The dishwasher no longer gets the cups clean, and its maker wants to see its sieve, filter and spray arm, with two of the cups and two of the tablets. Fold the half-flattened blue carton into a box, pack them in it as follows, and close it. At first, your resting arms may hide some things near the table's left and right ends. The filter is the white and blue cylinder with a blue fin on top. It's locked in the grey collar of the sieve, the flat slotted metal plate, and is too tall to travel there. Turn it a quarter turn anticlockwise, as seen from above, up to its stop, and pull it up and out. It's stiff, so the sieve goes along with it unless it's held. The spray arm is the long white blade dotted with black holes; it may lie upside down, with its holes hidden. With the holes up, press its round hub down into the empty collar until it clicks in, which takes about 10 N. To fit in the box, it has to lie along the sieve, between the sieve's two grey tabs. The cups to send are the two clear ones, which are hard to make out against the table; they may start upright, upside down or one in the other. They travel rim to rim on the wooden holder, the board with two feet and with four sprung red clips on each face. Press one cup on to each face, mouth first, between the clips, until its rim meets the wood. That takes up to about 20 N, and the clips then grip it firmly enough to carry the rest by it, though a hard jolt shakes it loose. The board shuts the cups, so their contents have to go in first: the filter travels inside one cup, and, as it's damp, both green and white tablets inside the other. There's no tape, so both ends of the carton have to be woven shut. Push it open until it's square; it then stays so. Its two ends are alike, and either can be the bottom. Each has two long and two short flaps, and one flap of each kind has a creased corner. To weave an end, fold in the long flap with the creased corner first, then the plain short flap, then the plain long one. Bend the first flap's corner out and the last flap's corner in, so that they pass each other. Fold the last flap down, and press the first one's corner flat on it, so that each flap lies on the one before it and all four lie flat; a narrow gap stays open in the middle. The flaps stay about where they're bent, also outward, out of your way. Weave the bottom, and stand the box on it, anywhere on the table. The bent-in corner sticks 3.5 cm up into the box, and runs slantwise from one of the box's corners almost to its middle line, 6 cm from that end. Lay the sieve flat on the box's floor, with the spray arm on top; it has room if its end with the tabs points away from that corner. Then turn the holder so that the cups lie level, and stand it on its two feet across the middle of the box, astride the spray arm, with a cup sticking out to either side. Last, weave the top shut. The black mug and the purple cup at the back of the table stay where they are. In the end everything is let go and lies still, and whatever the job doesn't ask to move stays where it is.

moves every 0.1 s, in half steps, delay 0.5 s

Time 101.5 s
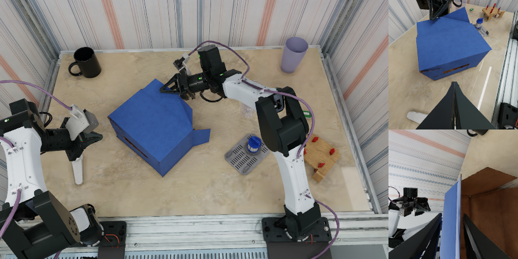C561 R470697393405527487522593529034 L433687348567563539550501414000

R494516503
R496510500
R496502498
R498500498
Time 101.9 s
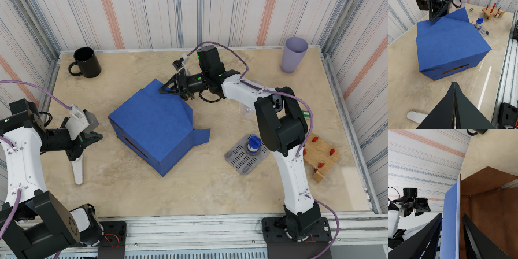C561 R469697394405527487522593529034 L433687348567563539550501414000

hold
hold
hold
hold
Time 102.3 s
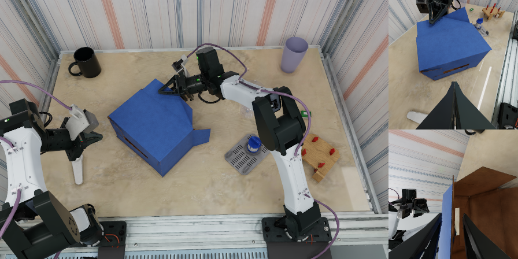C561 R469699394405527487522594527034 L433687348567563539550501414000

R502502500500500500466
R502502500500500500466
R502502500500500500487
hold
hold
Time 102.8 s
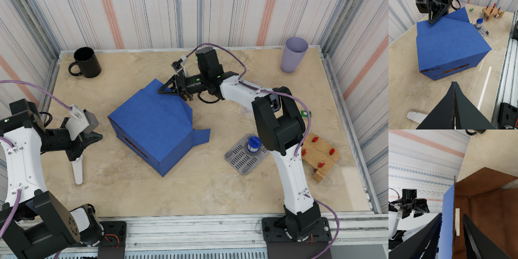C561 R468699394404526487522594528034 L433687348567563539550501414000

hold
hold
hold
hold
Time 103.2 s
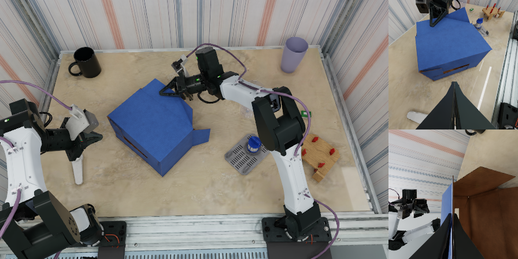C561 R468699394404526487522594527005 L433687348567563539550501414000

hold
R497502492503502490496
R494502482506504479496
R487492475511506473496
R481478466521504470496
R476466458525502467496
R476456458527502465496
R480450458529504465496
R484442457529506465496
R486436455531506465496
